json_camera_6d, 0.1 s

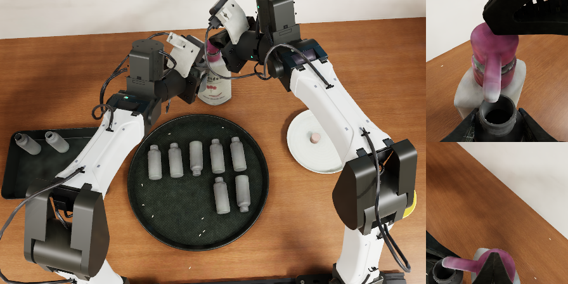R 3 -219 776, -70 -27 66, 57 -77 29, 0. L -28 -167 812, 58 -43 69, 77 56 -30, 30. Camera 891, -2 -37 -93
{"right": {"position": [0.003, -0.219, 0.776], "rotation": [-0.425, -0.579, -0.696, 0.569, -0.769, 0.292], "gripper": 0.000}, "left": {"position": [-0.028, -0.167, 0.812], "rotation": [0.257, -0.709, -0.657, 0.773, 0.558, -0.301], "gripper": 0.030}}

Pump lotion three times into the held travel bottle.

{"right": {"position": [0.007, -0.206, 0.803], "rotation": [-0.455, -0.620, -0.639, 0.579, -0.751, 0.316], "gripper": 0.000}, "left": {"position": [-0.028, -0.167, 0.812], "rotation": [0.257, -0.709, -0.657, 0.773, 0.558, -0.300], "gripper": 0.000}}
